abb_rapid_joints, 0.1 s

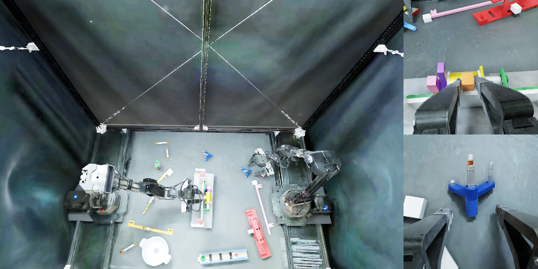R joints -80 9 53 -120 -55 31, 187 -277 18, -23 67 -71, 93 37 4, 50. L joints 3 12 43 3 -31 4, 17 -15 90, 0 -91 -41, -100 4 -9, 13. Camera -219 19 1244, 45 -2 -89, 1 -100 2
T_ROB_R: MoveAbsJ [-79.9,8.9,53.3,-120.3,-55.4,30.6], vmax, fine, tool0;
T_ROB_R: g_MoveTo 50.0;
T_ROB_L: MoveAbsJ [2.7,12.1,43.3,3.0,-31.0,4.3], vmax, fine, tool0;
T_ROB_L: g_MoveTo 13.5;

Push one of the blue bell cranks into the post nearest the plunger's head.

T_ROB_R: MoveAbsJ [-79.2,9.2,53.5,-119.8,-55.0,30.2], vmax, fine, tool0;
T_ROB_R: g_MoveTo 50.4;
T_ROB_L: g_MoveTo 0.0;
